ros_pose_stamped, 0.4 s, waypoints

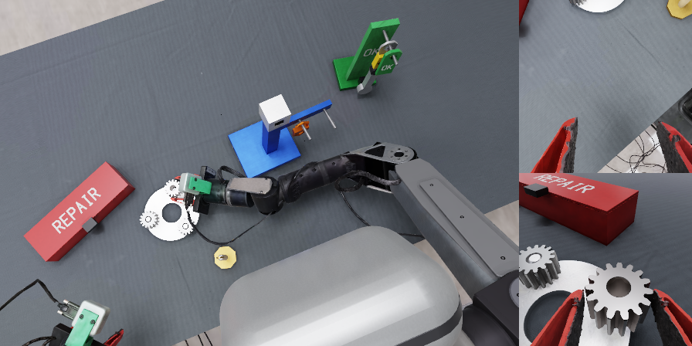R 428 157 50, 49 80 -35, 85 -52 1, 42. L 195 344 204, 26 -27 -93, -72 -70 1, 53. Camera 204 34 919, 21 -9 -97, -39 -92 0
right_pose: {position: {x: 0.4282, y: 0.1572, z: 0.0504}, orientation: {x: -0.715, y: -0.404, z: -0.501, w: 0.275}}
right_gripper: {position: 0.0415}
left_pose: {position: {x: 0.1955, y: 0.3438, z: 0.2037}, orientation: {x: 0.905, y: -0.381, z: 0.173, w: 0.077}}
left_gripper: {position: 0.0528}

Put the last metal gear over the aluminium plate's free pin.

right_pose: {position: {x: 0.4265, y: 0.1589, z: 0.0426}, orientation: {x: -0.717, y: -0.402, z: -0.498, w: 0.275}}
right_gripper: {position: 0.0000}
left_pose: {position: {x: 0.1956, y: 0.3437, z: 0.2036}, orientation: {x: 0.905, y: -0.380, z: 0.173, w: 0.076}}
left_gripper: {position: 0.0535}
